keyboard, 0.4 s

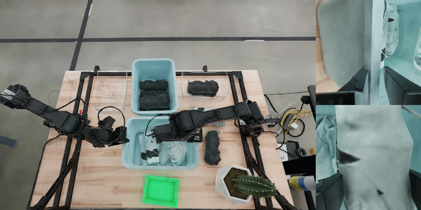R 72 769 189, -5 100 8, 100 5 -5, 60. L -152 760 172, 70 72 0, 72 -70 0, 16. Camera 934, -1 91 41, 100 1 0

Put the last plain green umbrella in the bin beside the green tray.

R> a16 f40 i1 q1 l4 x40 L> x16
